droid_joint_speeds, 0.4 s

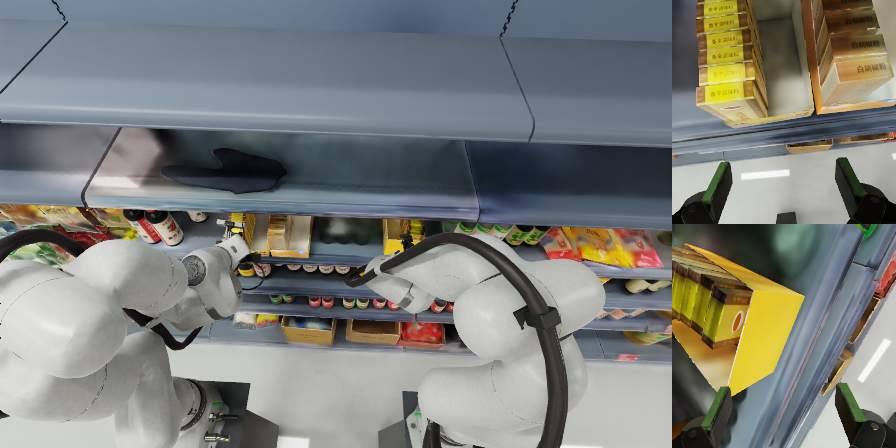R joints -17 6 40 -159 48 201 42, 476 -276 117, 53 -1 -84, -79 -37 -49, 85. L joints -64 -8 40 -169 -43 204 29, 439 273 147, 58 -4 -81, -8 -100 -1, 86. Camera -85 -46 1133, 55 2 -83, 5 -100 1

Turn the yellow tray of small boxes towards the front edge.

[-0.01, -0.02, 0.01, 0.00, 0.00, -0.02, -0.01, 0.01, -0.01, 0.01, 0.01, 0.00, 0.02, 0.01, -0.03, 0.00]
